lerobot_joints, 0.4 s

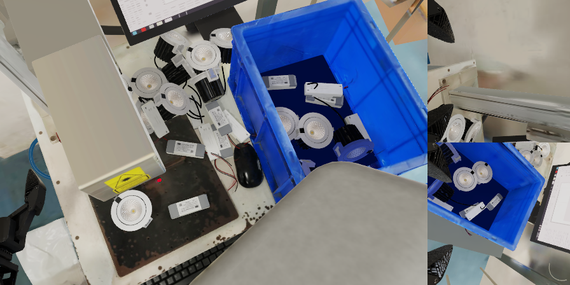R joints 75 -53 -109 -139 -78 74 34, 278 -445 314, 54 22 -82, 39 -92 1, 92. L joints 15 7 27 -128 6 37 -37, 481 339 151, 93 -25 -28, -25 -97 2, 92. Camera 157 41 817, 28 -14 -95, -44 -90 0
{"right_j1.pos": 75.1, "right_j2.pos": -52.8, "right_j3.pos": -109.2, "right_j4.pos": -138.6, "right_j5.pos": -78.3, "right_j6.pos": 73.5, "right_j7.pos": 33.8, "right_grip.pos": 100, "left_j1.pos": 14.9, "left_j2.pos": 6.8, "left_j3.pos": 27.2, "left_j4.pos": -127.7, "left_j5.pos": 6.3, "left_j6.pos": 37.1, "left_j7.pos": -36.6, "left_grip.pos": 100}

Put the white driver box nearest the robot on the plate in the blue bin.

{"right_j1.pos": 78.1, "right_j2.pos": -68.8, "right_j3.pos": -107.2, "right_j4.pos": -142.0, "right_j5.pos": -78.6, "right_j6.pos": 69.0, "right_j7.pos": 31.8, "right_grip.pos": 100, "left_j1.pos": 14.9, "left_j2.pos": 6.8, "left_j3.pos": 27.2, "left_j4.pos": -127.7, "left_j5.pos": 6.3, "left_j6.pos": 37.1, "left_j7.pos": -36.6, "left_grip.pos": 100}
